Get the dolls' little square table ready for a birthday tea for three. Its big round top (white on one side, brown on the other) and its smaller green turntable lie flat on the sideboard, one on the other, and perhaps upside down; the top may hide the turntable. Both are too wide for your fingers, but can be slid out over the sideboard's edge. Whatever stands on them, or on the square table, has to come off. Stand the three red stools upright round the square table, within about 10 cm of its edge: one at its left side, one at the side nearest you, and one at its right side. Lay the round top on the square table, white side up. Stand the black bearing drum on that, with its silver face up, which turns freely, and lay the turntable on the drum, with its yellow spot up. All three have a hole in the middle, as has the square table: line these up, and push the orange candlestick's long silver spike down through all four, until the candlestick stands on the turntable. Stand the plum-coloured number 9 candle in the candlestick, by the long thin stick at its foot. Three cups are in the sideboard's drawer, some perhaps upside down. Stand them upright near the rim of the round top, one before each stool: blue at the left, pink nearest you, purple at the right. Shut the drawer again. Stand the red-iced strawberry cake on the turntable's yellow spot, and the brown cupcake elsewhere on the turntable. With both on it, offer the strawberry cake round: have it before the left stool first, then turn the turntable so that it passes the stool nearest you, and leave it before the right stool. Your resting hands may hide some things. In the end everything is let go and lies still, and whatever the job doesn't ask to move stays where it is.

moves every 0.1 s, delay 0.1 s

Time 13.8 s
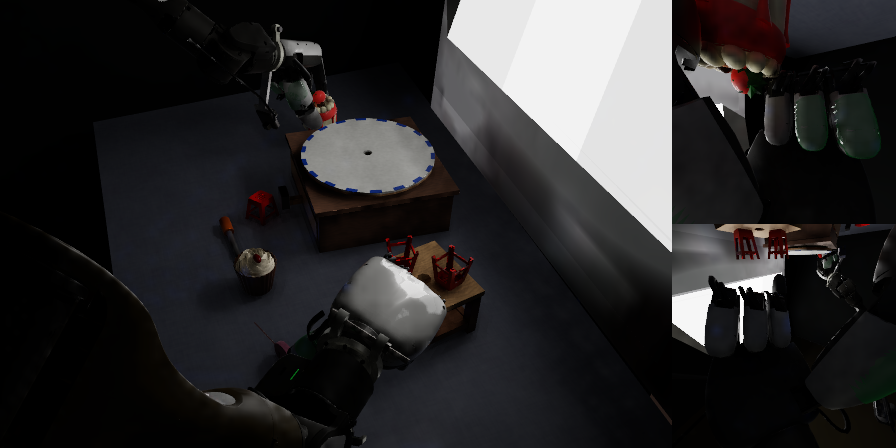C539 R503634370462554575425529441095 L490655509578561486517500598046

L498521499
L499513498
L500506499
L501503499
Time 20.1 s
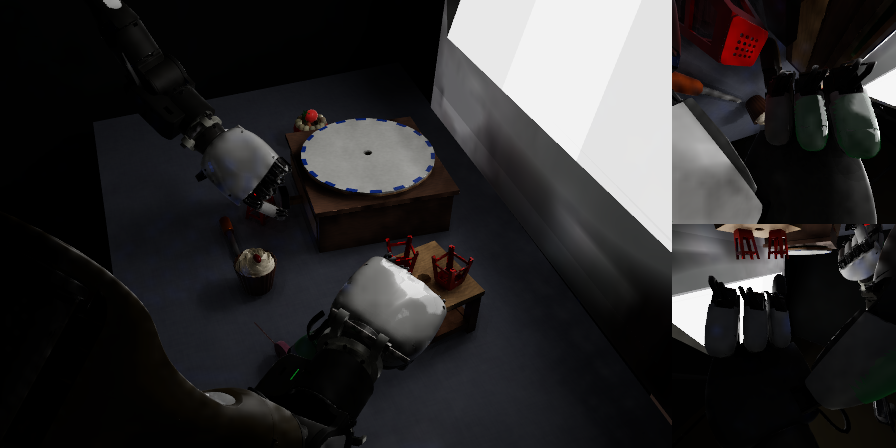C539 R503634370462554575425529441095 L470658455500600500576500435035

L500500500500500500469
L500500500500500500484
L500500500500500500489
L500500500500500500489
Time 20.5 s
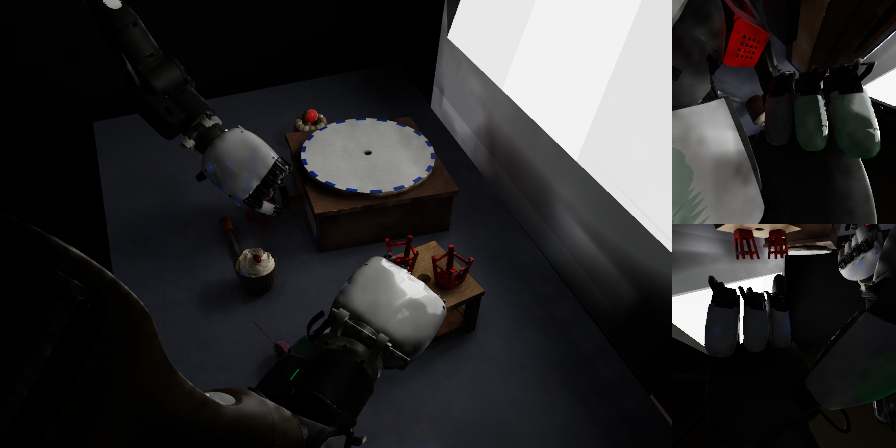C539 R503634370462554575424529441095 L470658455500600500576500435025

L500500500500500500489
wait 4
R506500494500503502500 L499495499
R512499487499507503500 L499491499
R524498473498515505500 L499480491498501500490
R534496462497520508500 L501471484497502499490
R541495452497525510500 L503464469497504497490
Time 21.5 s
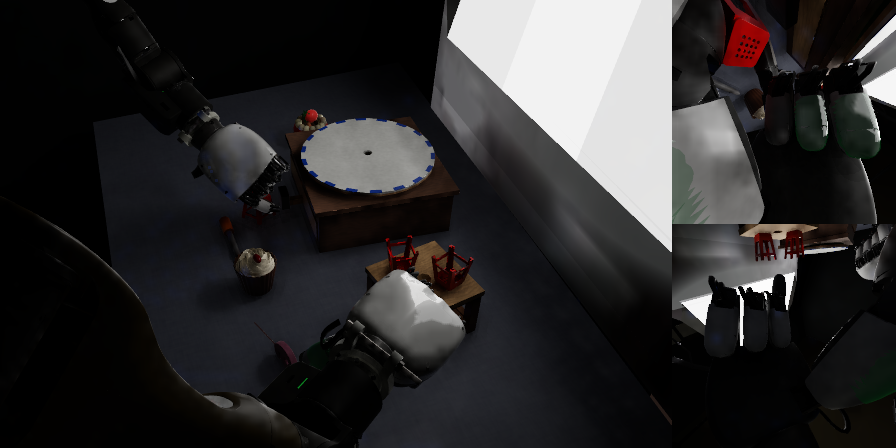C539 R512633360473551582411520458095 L469652450499600497574499433025

R546493447496528509500 L503460458496505496490
R544493449496526509500 L504462446494507496490
R540492454497524508500 L508465440494508496490
R529493467498517505500 L516474439496508496490
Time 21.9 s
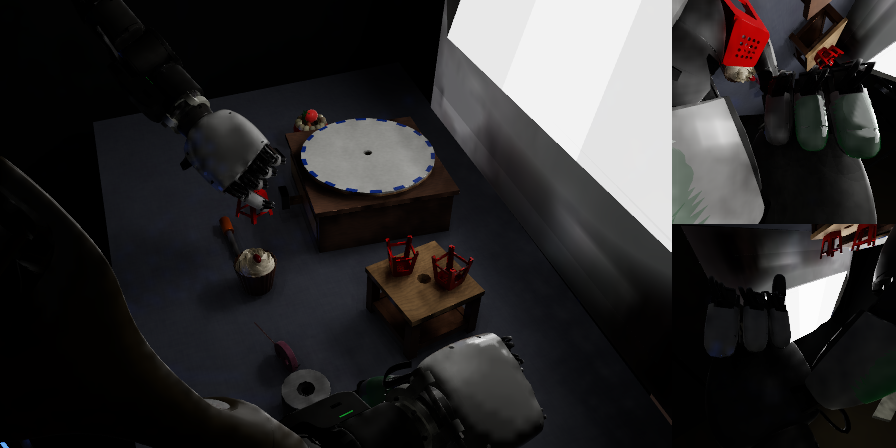C539 R528631342495552585401507491095 L471639431501599490569492428025

R519494479499511504500 L522481437497509496490
R509497489499505502500 L528494437499509498490
R503499496 L533502438500508500490
L539513443503504500490
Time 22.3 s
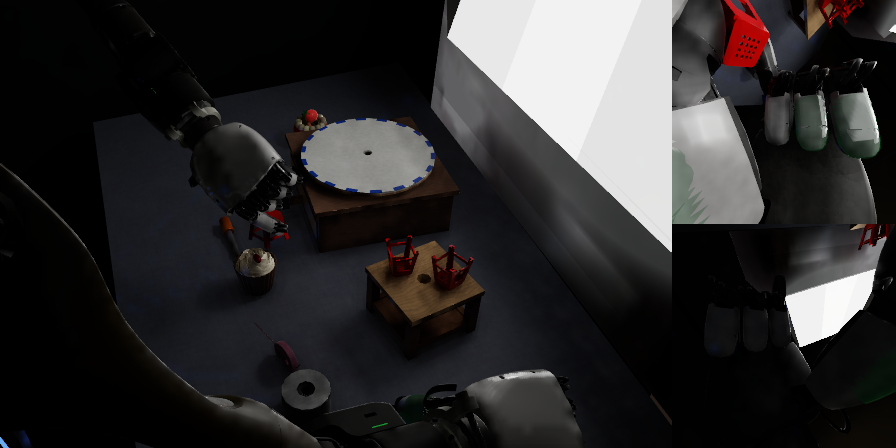C539 R531630338500553585400504497095 L480637413501599489563491423025

L541519445504502500490
L543525449506500499490
L540530450505497502490
L533530457505497501490
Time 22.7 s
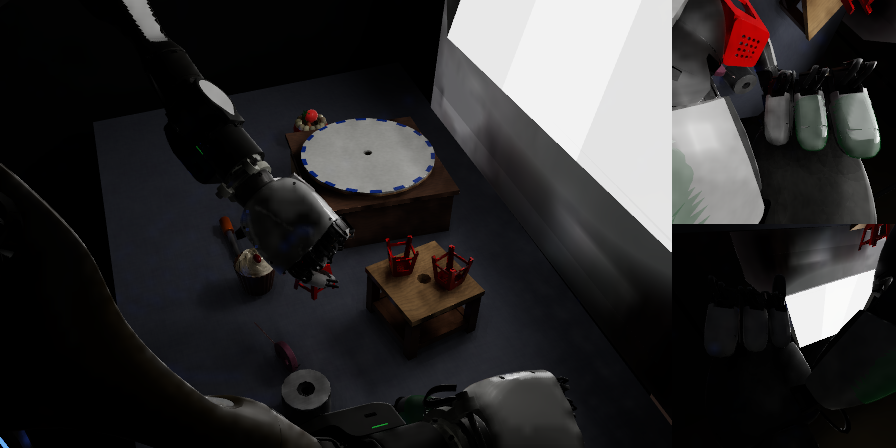C539 R531630338500553585400504497095 L496646398500600496567497426025

L524530462503497500490
L512526474
L504523484
L500515493
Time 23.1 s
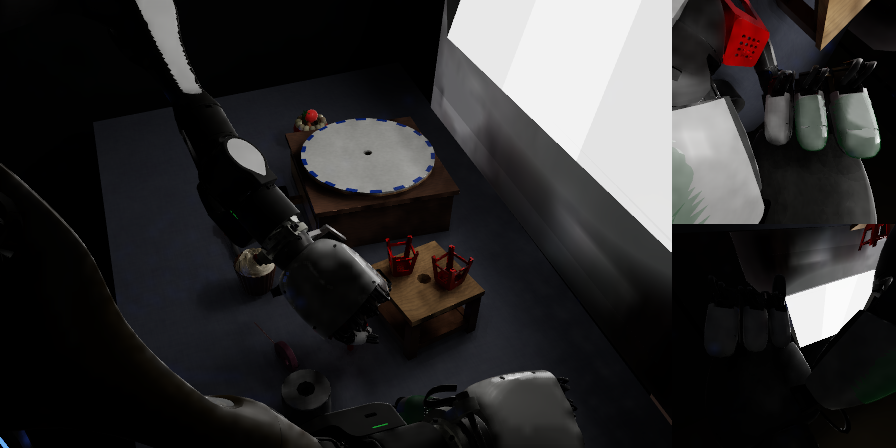C539 R531630338500553585400504497095 L503657388500600499569499428025

L500509498
L500503499
hold
L500500499500500500525
